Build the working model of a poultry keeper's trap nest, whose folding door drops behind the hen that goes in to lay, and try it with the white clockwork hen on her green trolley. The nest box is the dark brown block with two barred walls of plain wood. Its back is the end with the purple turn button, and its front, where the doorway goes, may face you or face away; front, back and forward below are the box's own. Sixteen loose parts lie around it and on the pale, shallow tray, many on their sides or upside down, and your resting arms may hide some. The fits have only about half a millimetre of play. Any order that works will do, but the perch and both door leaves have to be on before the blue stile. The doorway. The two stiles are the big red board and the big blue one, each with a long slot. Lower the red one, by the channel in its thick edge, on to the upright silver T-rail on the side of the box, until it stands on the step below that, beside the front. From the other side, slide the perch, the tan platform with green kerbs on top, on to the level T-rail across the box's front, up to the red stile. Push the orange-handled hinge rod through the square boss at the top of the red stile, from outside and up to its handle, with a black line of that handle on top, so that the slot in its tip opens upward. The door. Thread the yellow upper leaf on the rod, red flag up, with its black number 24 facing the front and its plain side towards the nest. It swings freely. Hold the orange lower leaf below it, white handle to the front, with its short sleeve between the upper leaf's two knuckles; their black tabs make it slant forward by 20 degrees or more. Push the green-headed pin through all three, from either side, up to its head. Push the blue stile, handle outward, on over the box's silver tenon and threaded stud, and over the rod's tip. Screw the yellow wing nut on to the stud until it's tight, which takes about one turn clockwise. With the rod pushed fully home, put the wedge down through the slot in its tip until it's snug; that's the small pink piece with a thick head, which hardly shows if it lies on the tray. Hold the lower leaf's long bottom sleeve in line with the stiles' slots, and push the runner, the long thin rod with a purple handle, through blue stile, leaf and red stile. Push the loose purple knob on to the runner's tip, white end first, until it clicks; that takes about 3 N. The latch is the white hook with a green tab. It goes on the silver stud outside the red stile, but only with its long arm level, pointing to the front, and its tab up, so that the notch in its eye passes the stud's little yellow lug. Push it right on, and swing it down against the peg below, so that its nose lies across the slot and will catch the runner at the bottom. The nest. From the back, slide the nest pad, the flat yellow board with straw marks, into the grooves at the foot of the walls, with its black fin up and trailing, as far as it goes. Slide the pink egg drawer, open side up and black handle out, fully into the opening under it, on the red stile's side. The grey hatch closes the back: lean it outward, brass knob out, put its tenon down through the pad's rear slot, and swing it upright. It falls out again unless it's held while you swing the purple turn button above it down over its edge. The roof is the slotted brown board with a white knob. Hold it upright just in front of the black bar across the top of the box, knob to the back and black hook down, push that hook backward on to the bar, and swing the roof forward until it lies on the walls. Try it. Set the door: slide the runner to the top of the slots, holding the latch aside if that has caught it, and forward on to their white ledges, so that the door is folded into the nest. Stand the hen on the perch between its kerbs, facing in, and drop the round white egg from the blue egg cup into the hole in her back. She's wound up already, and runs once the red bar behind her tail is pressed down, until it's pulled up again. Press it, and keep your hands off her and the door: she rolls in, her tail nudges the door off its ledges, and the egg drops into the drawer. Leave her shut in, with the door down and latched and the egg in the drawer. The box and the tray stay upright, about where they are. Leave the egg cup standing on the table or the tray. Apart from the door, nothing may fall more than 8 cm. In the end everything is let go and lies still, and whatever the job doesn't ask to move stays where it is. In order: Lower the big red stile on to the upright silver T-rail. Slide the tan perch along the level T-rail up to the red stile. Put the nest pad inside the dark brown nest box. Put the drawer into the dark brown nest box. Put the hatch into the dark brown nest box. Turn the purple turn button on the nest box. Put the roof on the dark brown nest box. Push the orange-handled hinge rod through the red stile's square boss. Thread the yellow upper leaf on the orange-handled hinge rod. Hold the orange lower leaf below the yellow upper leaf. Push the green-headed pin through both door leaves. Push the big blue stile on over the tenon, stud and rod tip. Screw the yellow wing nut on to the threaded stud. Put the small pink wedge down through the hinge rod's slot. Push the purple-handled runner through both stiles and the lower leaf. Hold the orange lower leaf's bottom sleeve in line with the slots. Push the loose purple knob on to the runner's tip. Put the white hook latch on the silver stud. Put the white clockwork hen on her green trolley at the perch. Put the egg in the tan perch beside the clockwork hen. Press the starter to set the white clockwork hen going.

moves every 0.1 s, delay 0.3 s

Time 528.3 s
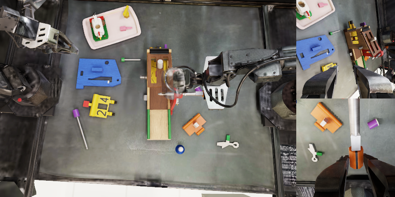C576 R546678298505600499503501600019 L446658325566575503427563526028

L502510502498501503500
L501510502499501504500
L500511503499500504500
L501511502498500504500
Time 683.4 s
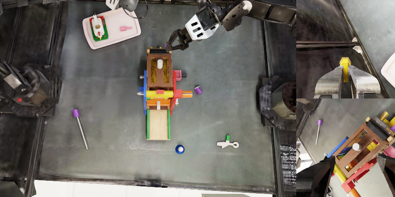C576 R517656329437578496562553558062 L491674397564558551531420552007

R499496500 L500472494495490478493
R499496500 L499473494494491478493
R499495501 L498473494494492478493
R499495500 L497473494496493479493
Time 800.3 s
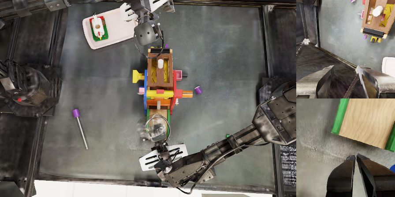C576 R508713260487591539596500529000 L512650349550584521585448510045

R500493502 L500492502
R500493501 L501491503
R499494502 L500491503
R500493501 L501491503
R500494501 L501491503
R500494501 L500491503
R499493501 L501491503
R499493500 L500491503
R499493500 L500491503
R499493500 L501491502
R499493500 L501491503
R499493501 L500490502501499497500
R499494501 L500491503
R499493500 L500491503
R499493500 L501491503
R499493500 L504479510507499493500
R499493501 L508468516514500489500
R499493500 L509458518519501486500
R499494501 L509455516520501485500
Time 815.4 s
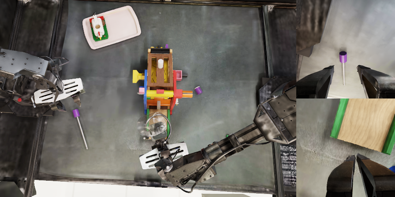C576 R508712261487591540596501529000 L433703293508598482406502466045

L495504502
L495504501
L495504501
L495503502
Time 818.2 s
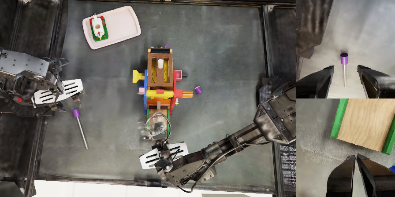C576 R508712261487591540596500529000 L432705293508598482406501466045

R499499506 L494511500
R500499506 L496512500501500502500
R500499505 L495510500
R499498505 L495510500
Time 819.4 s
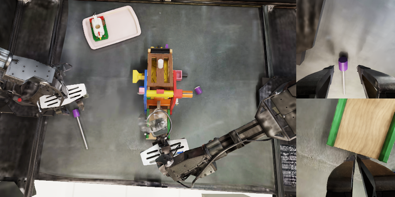C576 R508712264487591539596501529000 L433712292508598482406502466045

R499500518 L494509500
R499500518 L494506501
R498500517 L494505502
R498499517 L493504502
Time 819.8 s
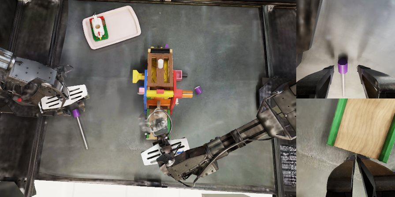C576 R509712264486591538595502531000 L434714291508598482406502466045

R499499517501503499500 L493504502
R499499517501503499500 L494504502
R499500518501503499500 L494504502
R499500518501503499500 L494504502
R498500517501503499500 L494504502
R498500518502503499500 L494504502
R498499517501503499500 L494503502
R498500517501503499500 L493504502
R498500518501503499500 L493504502
R498500518501503499500 L493504502
R498499517501503499500 L494503502
R498500518501503499500 L494503502
R498499517501503499500 L494503502
R498499517501503499500 L494503502
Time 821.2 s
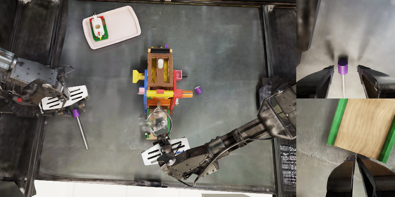C576 R509712264485591538595502532000 L434714291508598482406502466045

R498500517501503499500 L494504502
R498500518501504499500 L494503502
R498499518501504499500 L494503502
R498499517501503499500 L494503502
R499500517502503499500 L494503502
R498500517502504499500 L494504502
R498500518502504499500 L494503502
R498500518501503499500 L494503502
R497500517501503500500 L494504502
R497499516501503500500 L494503502
R498499517501503500500 L494503502
R498500517502503499500 L494504502
R498500517501503499500 L494503502
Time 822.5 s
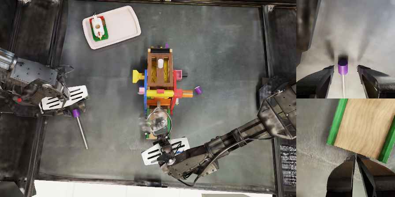C576 R509712264486591538595502532000 L434714291508598482406502466045

R498500519502503499500 L493504502
R498500521502504499500 L493504502
R498500523502504499500 L492505502
R498500524502503499500 L492505501
R498500526502503499500 L492505501
R498500528502504499500 L492505501
R497500529502504500500 L492505501
R497500530502504500500 L492505501
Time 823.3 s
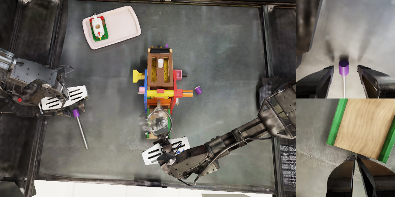C576 R509712264485591538595502532000 L433715291508598482406502466045

R497500531502504499500 L492505502
R497500531502504499500 L493504502
R496499530502504499500 L493504502
R496500529502505499500 L494504502
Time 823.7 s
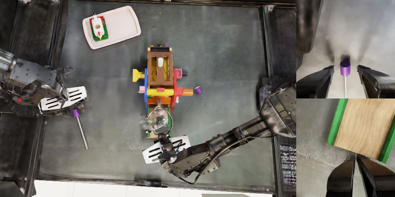C576 R509712266485591537594502533000 L432715291508598482406502467045

R496499526502504500500 L494504502
R496499524502504500500 L494504502
R496500525502504500500 L494503502
R497500525502504499500 L494503502
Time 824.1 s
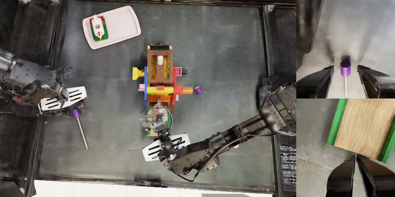C576 R509712267485592538595502533000 L432715291508598482406502466045

R496500525502504499500 L494503502
R496499525502504500500 L494504502
R497500524502504499500 L494504502
R497500524502504499500 L495503502
R497500525502505499500 L495502502
R497500524502504499500 L495502502
R497500525502505499500 L495502502
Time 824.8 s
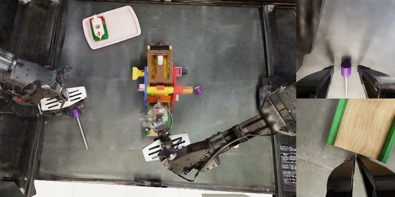C576 R509712267485592537594502533000 L432716291507598482406501467045

R496500525502504500500 L496503502
R496499525502504500500 L496503502
R497500524502504499500 L497502501
R497500524502504499500 L497502501
R497500524502504499500 L497502501
R496500525502505499500 L498501501
R497500524502504499500 L498501501
R497500524502504499500 L498501501
R496500524502504499500 L498501501
R496500524502504499500 L498501501
R496499524502504500500 L498501501
R496500524502504500500 L498501501
R496499524502504500500 L498501501
R496499520502504499500 L498501501500500501460
R496499516501504499500 L498501501500500501460
R496499513501503500500 L498501501500500501469
R496500509 L498501501500500501481
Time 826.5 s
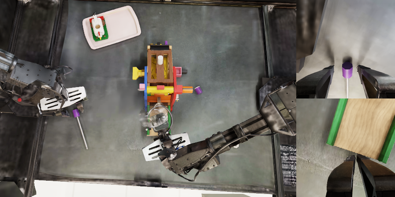C576 R509712267485592538594502533000 L431716291507598482406500467031

R496500506 L498501501500500501481
R496500502501501500500 L499501501500501500481
R496500499 L498502501
R496500497 L498502501
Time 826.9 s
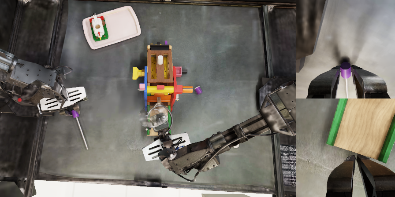C576 R509711267486591538595502532000 L431716291507598482406500466019

R497502496 L498501502
R498503493500500500500 L498501502
R498503491499499500500 L498501502
R498504489 L498502502
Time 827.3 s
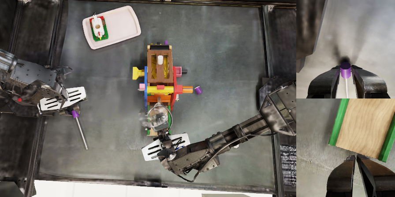C576 R509710267486591538595502531000 L431716291507598482406500467019

R499505491 L498502502
R499505493 L498502502
R499505495 L498501502
R499505495 L498501502
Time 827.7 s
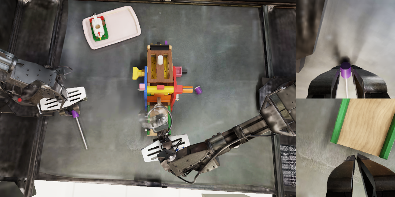C576 R509710266485591538595502532000 L431716291507598482406500467019

R499505496 L498501502
R499505495 L498501502
R499505496 L498502502
R499503496 L498502502
R499503497 L498502502
R499503497 L499501501
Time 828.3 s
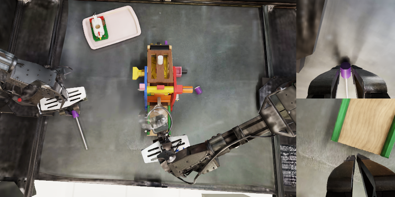C576 R509710266485591538595502532000 L431716291507598482406500467019

R499503497 L498501502
R499503497 L498501502
R499503497 L498501502
R499503497 L498501501
R500503497 L498501501
R500503497 L498501502
R499503497 L498501501
R500503497 L498501502
R499503497 L498501502
R499503497 L498501501
R499503497 L499501501
R500503497 L499501501
R499503497 L498501501
R500502497 L498501501
hold
L498501502
L498501502
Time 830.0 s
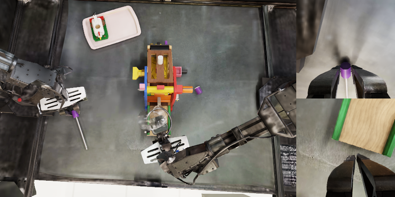C576 R508711265485592538595502532000 L431716291507598482406500467019

L498501502
R500488500 L499501502
R500476500501500500500 L498501501
R498464506504503500500 L498501501
R498456512506505501500 L498501501
R497464511504504502500 L498501502
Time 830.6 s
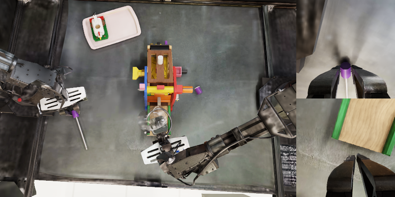C576 R509710265487591539595500532000 L431716291507598482406500467019

R498469520507506502500 L498501501
R498470530511510502500 L499501501
R499474538515513502500 L498501501
R500481543516516502500
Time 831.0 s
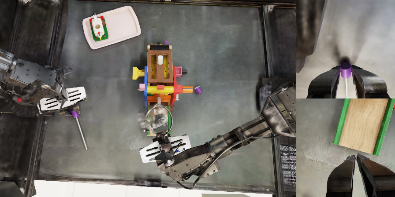C576 R509700268489589545596497527000 L431716291507598482406500467019

R501489542517515502536 L499501501
R502492540517515502536 L498501501
R502498537514512502527 L499501501
R502502535511509502508 L498501501
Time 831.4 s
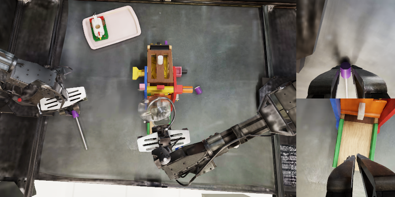C576 R508693280496579562599497511010 L431716291507598482406500467019

R501502525506505501500 L498501501
R502502515503503500500 L499501501
R502503508 L501490500
R503503506 L502480499500500500490
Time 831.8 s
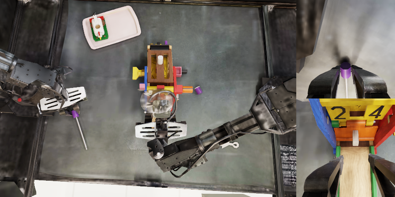C576 R508693289501570571600499500036 L431716291507598482406500467019

R503503505 L511475488496499496490
R502501506 L520475478492499493490
R502502506 L526479470489498491490
R503502506 L529482467487497489490
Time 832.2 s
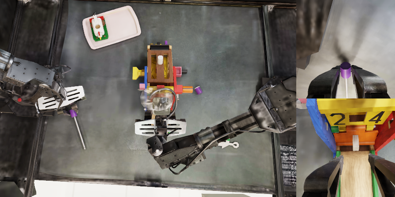C576 R508693290501570571600500499036 L431712290506598481406500466019

R502501506 L528485470488497490490
R503502506 L529484470489496490490
R502501506 L532483469489495489490
R502501505 L530484471489496489490
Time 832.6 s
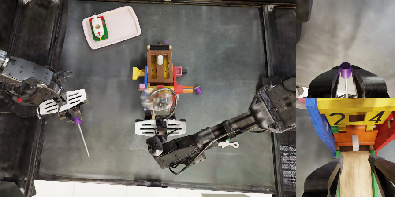C576 R508693290501570571600499499036 L439707281517593469407505463019

R502501505 L531483474490494489490
R502502505 L532482477491493489490
R503502505 L530482478492494490490
R502501505 L522486484494496493490
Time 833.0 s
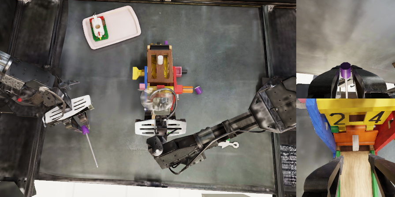C576 R508693290501570571600499499036 L448702273530587460411511457019

R502501506 L519488488495496493490
R502501506 L518488490496495494490
R502501506 L518489490496495494490
R502501505 L517489491496496495490
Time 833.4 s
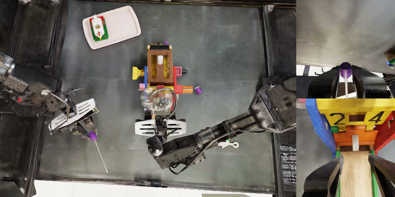C576 R508693290501570571600499499036 L454699268539581456415515450019

R502501506 L514490492497497495490
R502501505 L514490493497497495490
R502501506 L513489492498498495490
R502502506 L513490492498498495490
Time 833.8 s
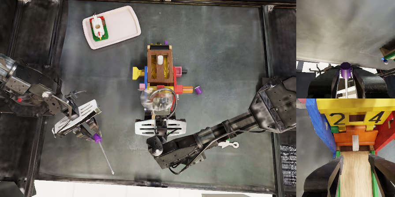C576 R508693290501570571600499499036 L458698266545578456418517445019

R502501506 L512490493498498496490
R502501506 L509492495498499497490
R502502505 L507493496
R502501505 L507493496
